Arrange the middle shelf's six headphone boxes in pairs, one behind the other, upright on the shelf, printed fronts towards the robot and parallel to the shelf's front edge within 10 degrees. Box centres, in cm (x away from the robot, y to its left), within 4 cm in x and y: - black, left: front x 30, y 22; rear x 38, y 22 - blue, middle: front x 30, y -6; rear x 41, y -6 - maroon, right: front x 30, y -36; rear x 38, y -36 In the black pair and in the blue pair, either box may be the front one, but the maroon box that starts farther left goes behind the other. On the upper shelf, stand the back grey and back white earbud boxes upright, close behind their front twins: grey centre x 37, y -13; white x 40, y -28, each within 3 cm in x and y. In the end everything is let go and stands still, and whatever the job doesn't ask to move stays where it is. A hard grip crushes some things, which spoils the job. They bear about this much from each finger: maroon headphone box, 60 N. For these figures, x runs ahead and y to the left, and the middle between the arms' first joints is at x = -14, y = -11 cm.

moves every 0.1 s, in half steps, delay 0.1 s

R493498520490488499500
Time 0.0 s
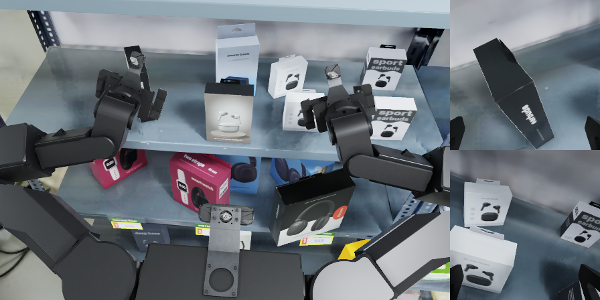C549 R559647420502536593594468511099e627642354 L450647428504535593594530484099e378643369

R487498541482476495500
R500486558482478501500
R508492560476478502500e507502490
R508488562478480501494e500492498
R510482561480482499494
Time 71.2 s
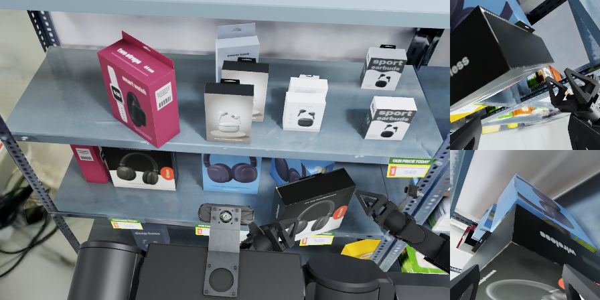C549 R595726406444517581556580522071e641664318 L543725383569518570551419471071e449753350

hold
hold
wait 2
R487492521 L496498526500502500500
R473484540 L489498553
R462476563 L473500578
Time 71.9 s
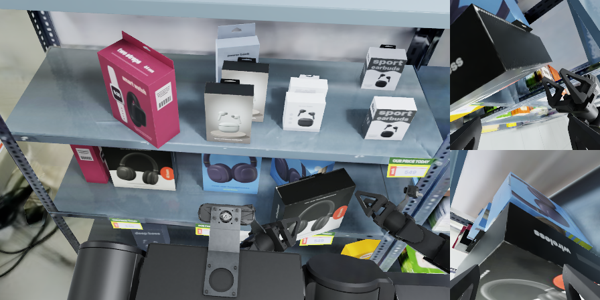C549 R593729409445521581557580518071e641666321 L544723388570516569549418470071e448752352

R459466579508498503500 L465510582
R474476566508500501500 L464520566500498506500
R470480536506500502500 L487518549
R467484516504500502500 L512514535
R446476502504492506500 L519506519498502500500
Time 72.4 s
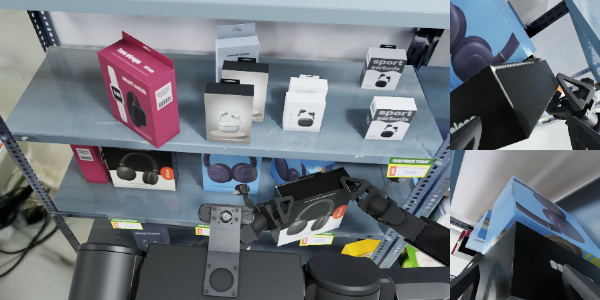C549 R586728418445520581556581519071e640670327 L542724401569517570551420469071e444749357

R433472494507484510500 L516496505
R431470486507482510500 L514494493500504496500
R435472488505484510500 L515492491500506496500
R437446488507484510500 L515466489500506496500
R435418490507484512500 L515440489502506494500
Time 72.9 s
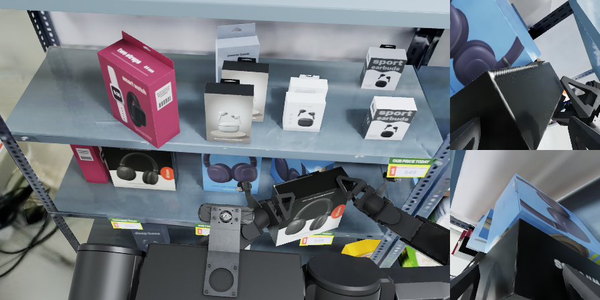C549 R584727418444520580556580520071e640670327 L542724402568519571552420471071e445749359

R439422490509484511500 L517442487503506492500
R439436488511484511500 L521452481503508490500
R439462486507484510500 L519470479501508492500
R439466484507484510500 L519474481501508492500
R439466484507484510500 L519472481501508492500
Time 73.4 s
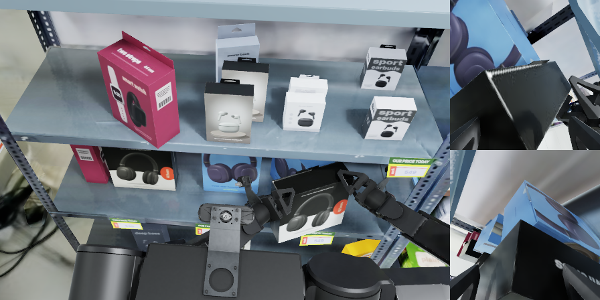C549 R584721419444518581555581520071e640668325 L542721403567519571553420471072e447747362

R439466484507484510500 L519472479501510492500
R439468484505484510500 L519472479503510492500
R441468484505484508500 L519472481503508492500
R439468484507484510500 L519474481501508492500
R439466484507484510500 L519474481501508492500
R439466484507484510500 L519474481501508492500
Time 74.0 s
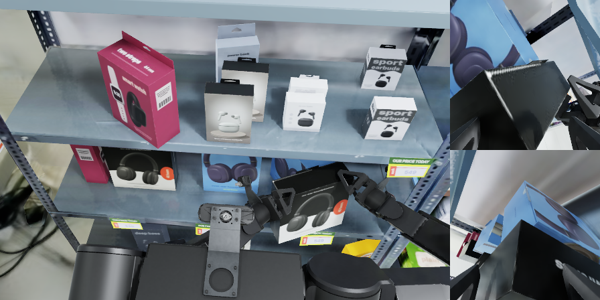C549 R584721419444518581555581520071e640668325 L542721403568519571553420471072e447747362

R439468484505482510500 L519474481501508492500
R439468484505482508500 L519474481501508492500
R439468486507484510500 L519474481501508492500
R439466486507484510500 L519474481501508492500
R439468486507484510500 L519474481501508492500
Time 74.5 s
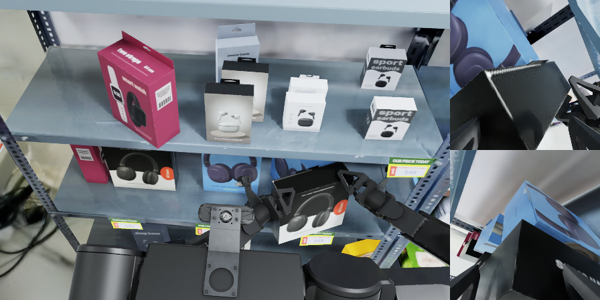C549 R584721419444518581555581521071e640668325 L542721403568519571553420471072e447747362

R439468486505484508500 L519474481501508492500
R439468486505484508500 L519474479501508492500
R439466486507484510500 L519474481501508492500
R439464486507484510500 L519474481501508492500
R439466486507484510500 L519474481501508492500
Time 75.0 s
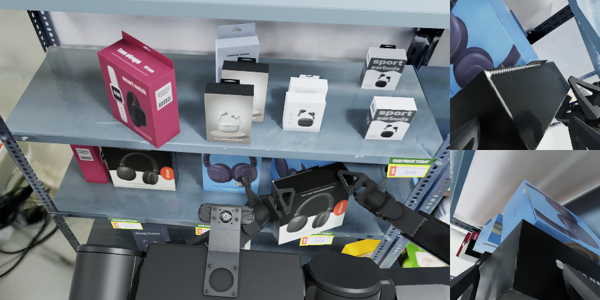C549 R584721419444518581555581520071e640668325 L542721403567519571553420471072e446747362

R439466486507484510500 L519474479501508492500
R439466486507484510500 L519474479501508492500
R414466474507490510500 L489474485501514492500
R387464463505496510500 L461474489501518492500
R360462447503492514500 L430480499504516494500
R352458449505490516500 L424486505504514496500
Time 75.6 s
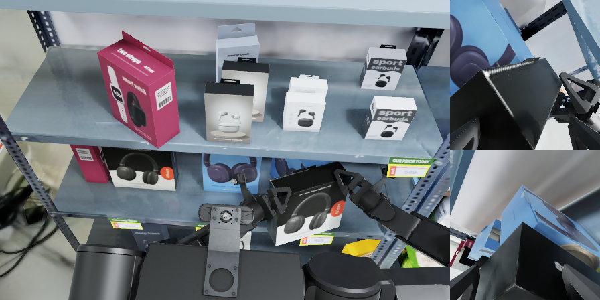C549 R577719417454517587558580516071e640669327 L533719404574517565548419466072e436746361

R357466455503490514500 L426486503502512498500
R361472457503490514500 L430486501502510496500
R363472463503486514500 L432486500502508496500
R364472469501484512500 L432490502500506496500
R368470477503486512500 L436492500500506496500
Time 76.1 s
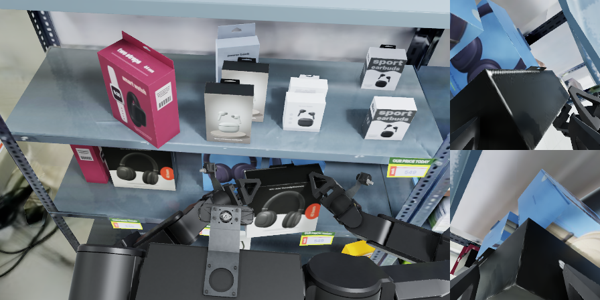C549 R559720415459517590559580512071e637676336 L514718410576516563547419464072e414741357

R368464481503484514500 L434490502502502496500
R373464484503482514500 L436492502
R377458488507484514500e462556567 L440494498
R379454492507486514500e458560565 L440496500498504498500
R379454492507486516500 L438502502498500498500
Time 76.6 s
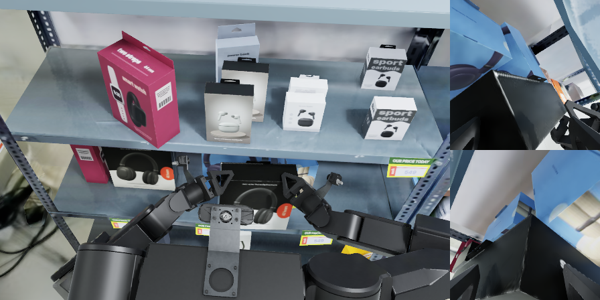C549 R541721417460518590559580511071e630687351 L496716416574513566547420464072e399735350

R381460488505486514500 L440504504
R383460488505484512500 L440508502496500498500
R381458490505482512500e437568554 L438506502496498500500
R385454493507484514500e435572546 L442504498496498498500
R387454493507484518500 L444504496498498498500
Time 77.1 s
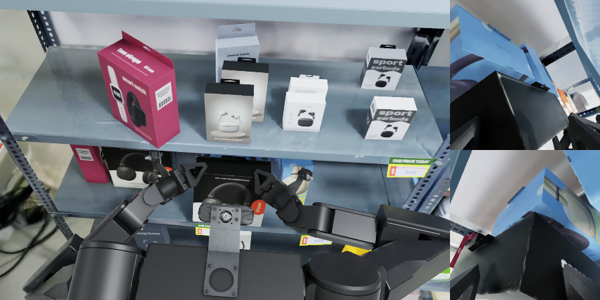C549 R523720419458518589559580512071e618698363 L479716422570514571549419467072e388729342

R389466493505482512500 L445506492498498498500
R392462501505482510500e425558543 L447506487496498498500
R392460505507482510500e420560537 L447504489496496498500
R396458503505486516500 L449500489498496498500
R396474497503484510500 L453500487498498498500
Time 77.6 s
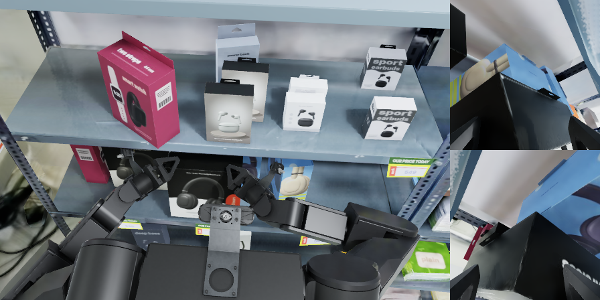C549 R504720421451517585557580517071e604711371 L460716426561514578553419473072e380723333

R424472495503486510500e439540518 L481500481
R422468495505486508500e437542514 L479498485500502498500
R416468499503488512500 L473498484500502496500
R392474497503482510500 L453500489498496498500
R419470491503486508500e437522520 L481498485
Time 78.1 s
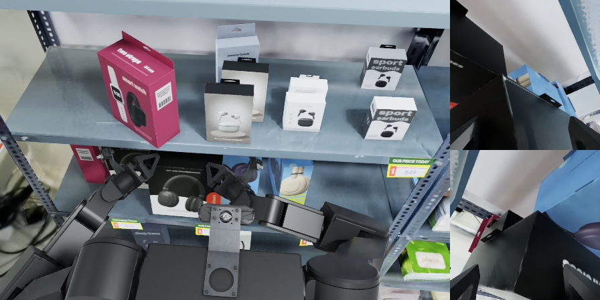C549 R488721423445518582556581520071e589719375 L444717429553515584556420479072e376719326

R424466495505486508500e437518518 L483496487500502498500
R416464497505488512500 L475496488500502496500
R396472497503484510500 L457500491498500498500
R417474487503484508500 L481498487
R419470491504486506500 L485498489498502498500
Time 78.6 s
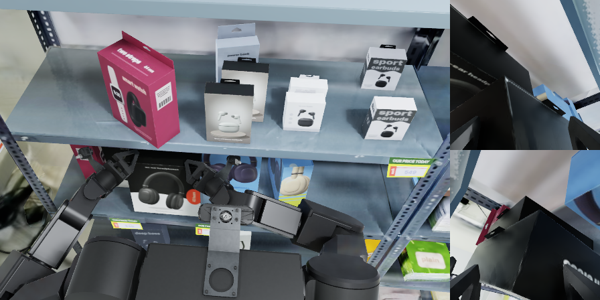C549 R475720425441518579553582522071e577722379 L431717431546514588557420483072e373715321

R414466500506486506500e433496524 L477498491500502498500
R394464501506484506500e416494530 L458498499500498500500
R417466489503486508500 L484498493
R419466491505484508500 L488498495498504498500
R412468498507484508500 L480498497500502498500
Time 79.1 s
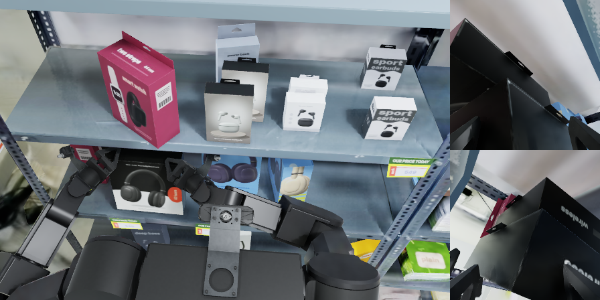C549 R461721428437517576552582525071e565721383 L417717435538514591558419488072e371713318

R394468499506484506500 L462500502500498498500
R417464489504486506500 L486498497
R449488481504488506500 L517522489498508498500
R469510480502490506500 L537540484496512500500
R472516478500492504500 L541544481494512498500e502504498
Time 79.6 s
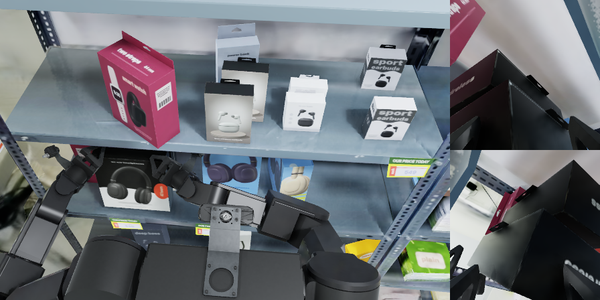C549 R452722430434516574551581528071e559720385 L407720437533514593560420491072e371712318

R489506485500494502500 L529532484496510496500
R499492490502496502500 L517512487498508496500
R506488494 L507506491498504498500
R510490497504498500500 L499506492
R512490499 L494506494
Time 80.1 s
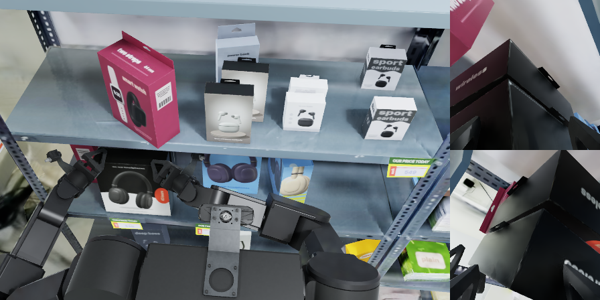C549 R453726430434517573551582527071e559721384 L408723436535516592559420491072e371712317

R512492501504500500500 L490508497498500500500
R512494501502500500500 L488506497496498500500
R516496505502502498500 L484508497
R519496509 L480504497498498500500
R517496509 L482506497
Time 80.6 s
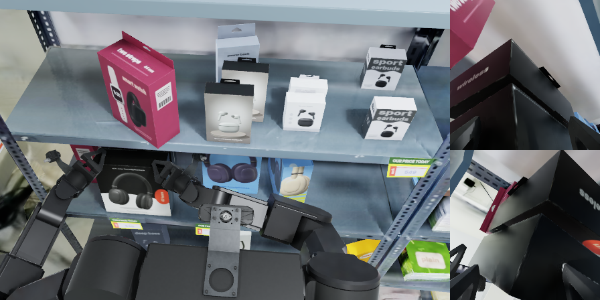C549 R454726429434518573552581527071e561721384 L406724437534516593559419492072e371712317

R515496509 L490506497
R510494505 L496504494
R508494505 L496504494
R508494505 L496504494
R508496505 L496504494
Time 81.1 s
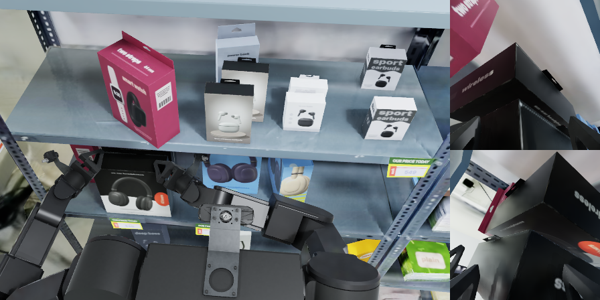C549 R455726430435518574552581527071e561721384 L405725436534516593558419493072e371712317

R504496504 L496502496
R502496502 L496498500
R500496502 L496496500
R500496502
R500496502
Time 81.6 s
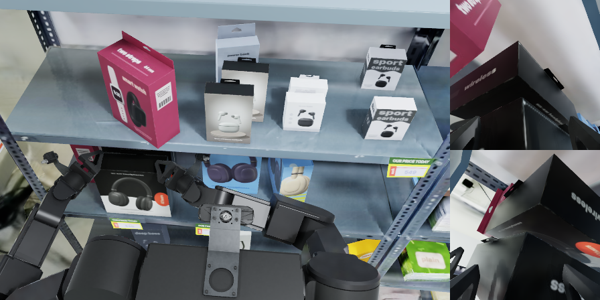C549 R456726430435518574552581527071e562721384 L405724436534516593559419493072e371712316

hold
hold
hold
R502490472 L499496482
R502480444 L498492464
R495472420 L501488452
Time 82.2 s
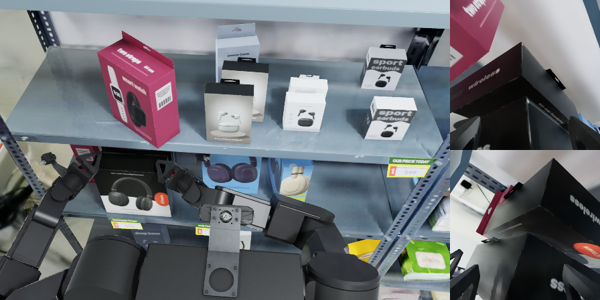C549 R457723427436517575554579528071e562721384 L402726433533519593559419496072e370710313

R492486436 L514480467
R517500451502500494500 L512476463
R550506461507508484500 L509474453
R545504459507504486500 L509480453
R552506469507504484508 L514482475
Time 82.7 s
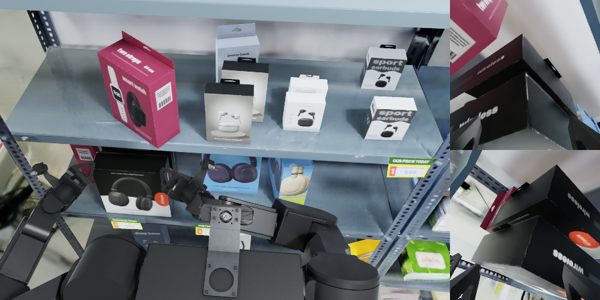C549 R466721417442519579562573529072e567722382 L402723422533519593559419495072e369706304

R558510474509506479508 L514484493
R569512477511508479505 L512490497
R569508477513506479506e541498489 L510492497
R567504478513506479505 L510494497
R565510476509506479500 L510494497
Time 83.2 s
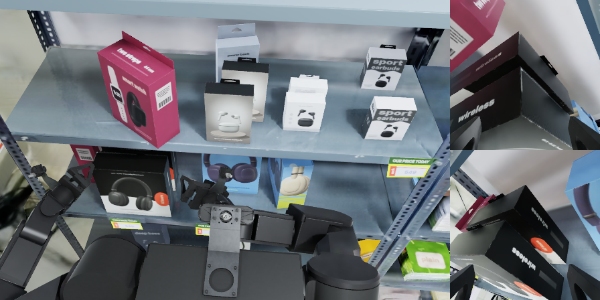C549 R482722414452520585576558529081e575721381 L402722422533518593559419494072e369706302

R565512478509506479506 L510496499
R569508485511508479506 L506498500
R569508487511508479500
R568512492507506480505
R568512496507506482500
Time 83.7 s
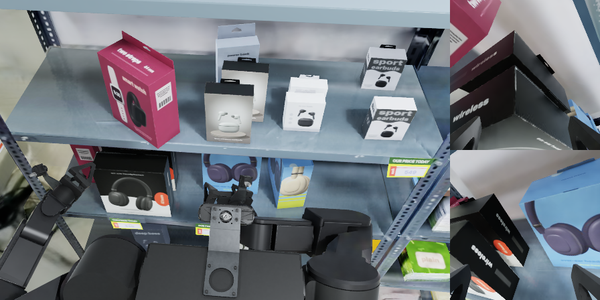C549 R499725411463522590587541526088e586717379 L403721422534517592559419493072e369706302

R572512501507508480500
R572516505503506480500
R569516510503504484500
R575516515503508482500
R549516507501506488500
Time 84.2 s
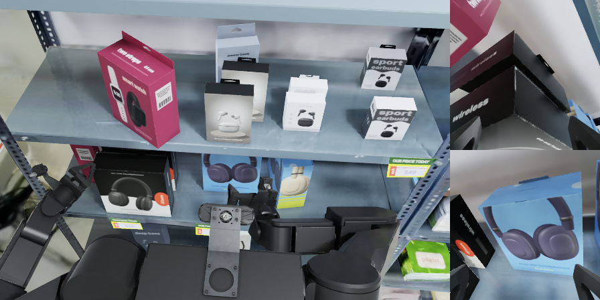C549 R519727414474523594595525521090e600708376 L403721422534517592559419493072e369706302

R543514509501504490505
R553518515499504488505
R578522525499508482500
R559516520501508486500
R555520520501508486500
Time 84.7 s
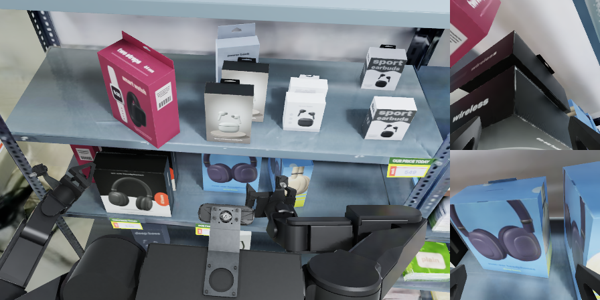C549 R531729417479524595597517518093e609701372 L403721422534517592559419493072e369706302

R559526520499506484500
R578524527499508482500
R566520524499510486500
R551518517499508488506
R539520513499504490506
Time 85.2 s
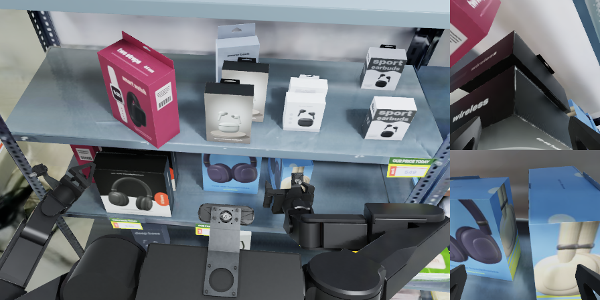C549 R543732421484526595599508514097e617693368 L403721422534517592559419493072e369706302

R541516515499504490500
R543516515499506488500
R533514512499506492500
R525514508500504494500
R524514506500504494500
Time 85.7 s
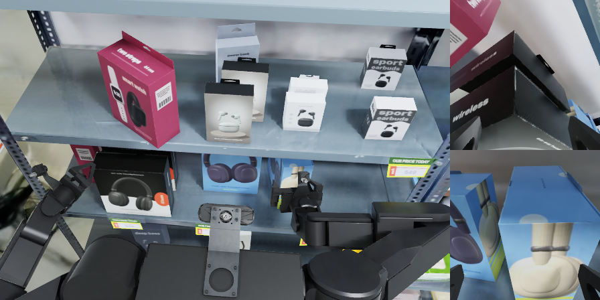C549 R550733423488526596599504512098e619690367 L403721422534517592559419493072e369706302

R525514508500504494500
R523512509500502494500
R523512509500504494500
R520510507500504494500
R512510505
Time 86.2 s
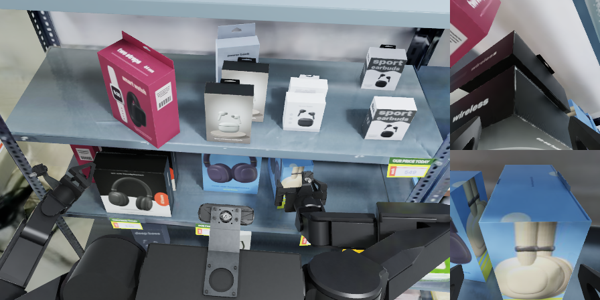C549 R552734424489526596599502511098e620689366 L403721422534517592559419493072e369706302

R510510503
R510510503
R508510501
R508510501
R506508502
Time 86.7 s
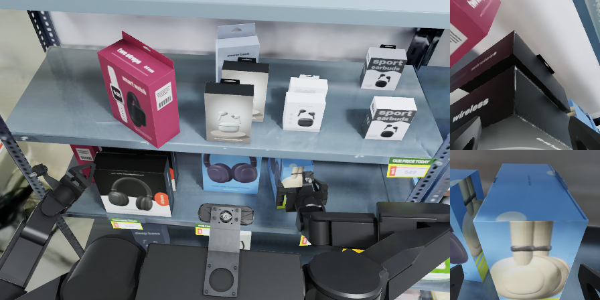C549 R553735425490526596599501510098e620689366 L403721422534517592559419493072e369706302

R504504502
hold
hold
hold
R503512514
R506522528500496500500
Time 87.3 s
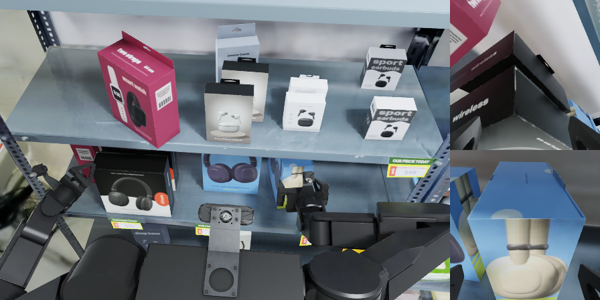C549 R553736426489526596599501511098e620688367 L403721422534517592559419493072e369706302

R507520544
R506508554
R496498558
R486496557
R488496537
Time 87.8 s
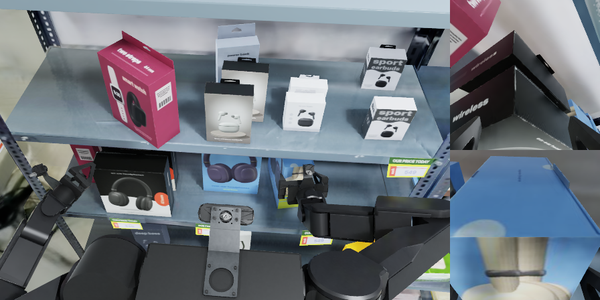C549 R555739436489527596599499511098e619687369 L403721422534517592559419493072e369706302

R490494533
R488496533
R487490539
R488490527
R491490515500500502460
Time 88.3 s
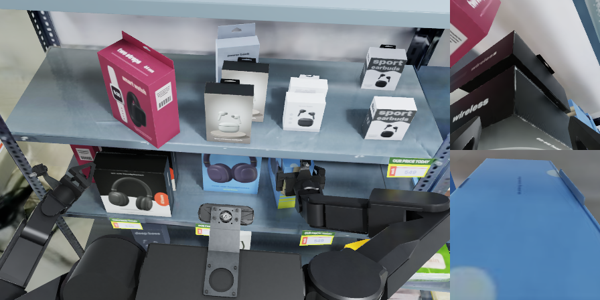C549 R555739442489527596599499511093e616686372 L403721422534517592559419493072e369706302

R490492507500500502460
R492492507500502502460
R490492507500500502460
R490492507500500504460
R492492505502500502460
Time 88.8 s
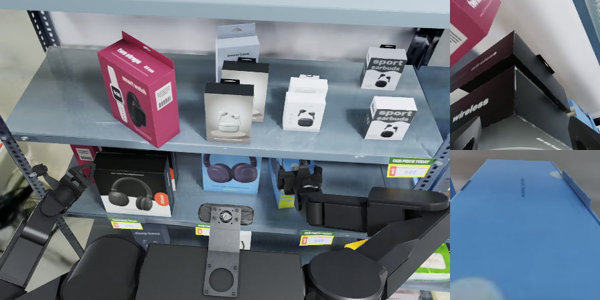C549 R555739443490528595599499511085e616686372 L403721422534517592559419493072e369706302

R492494505
R492494503
R496476500
R496454500
R496456500
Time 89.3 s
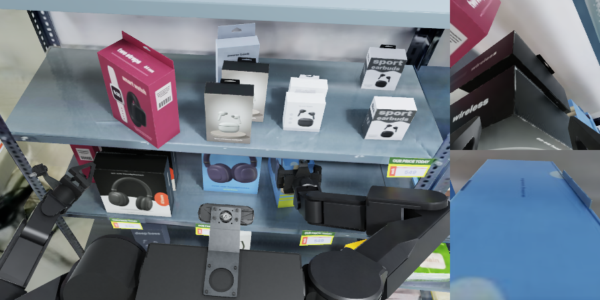C549 R554737443490530595599499510085e615685373 L403721422534517592559419493072e369706302

R492466501506498504490
R498482500
R500490498
R500490498
R500490498
R500492498
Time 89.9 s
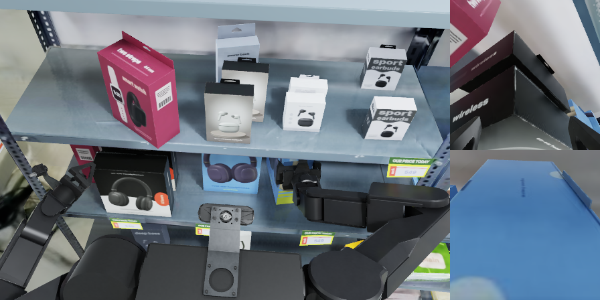C549 R552734443489528595599500511085e616684373 L403721422534517592559419493072e369706302

R504494498
R504496500
R504498500
hold
hold
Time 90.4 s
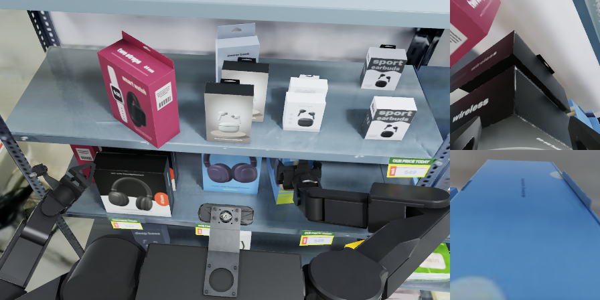C549 R553734443490527596599500511085e616685372 L403721422534517592559419493072e369706302

Re507522486
Re512548471
R502506496e513564461
R501518490e509570457
R502506498e507574453
R508496503e505576450
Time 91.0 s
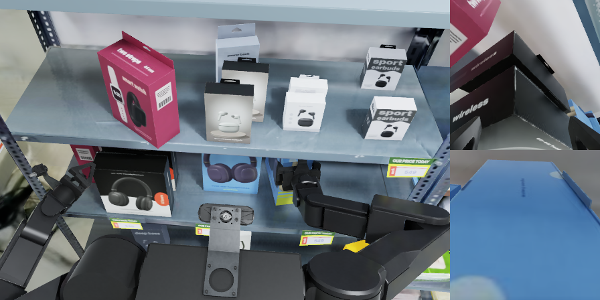C549 R552734443488527595599500513085e618696366 L403721422534517592559419493072e369706302

R510498505e501580448
R512508499e496584444
R508512497e491580447
R504508498
R508500499
